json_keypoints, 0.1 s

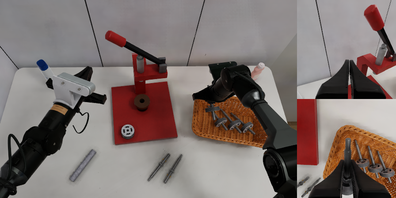R 403 -230 170, 20 5 -98, 15 -99 -2, 10. L 387 163 376, 93 -33 -12, -34 -94 0, 0. Camera 6 5 927, 47 -1 -88, -2 -100 0
{"right": {"points": [379.2, -235.2, 287.0, 401.2, -214.7, 169.9, 405.6, -244.6, 169.4]}, "left": {"points": [275.1, 203.2, 391.2, 383.9, 153.8, 376.3, 390.6, 172.6, 376.3]}}

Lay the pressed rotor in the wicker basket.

{"right": {"points": [378.0, -240.0, 290.8, 397.8, -227.4, 172.7, 400.4, -247.2, 172.7]}}
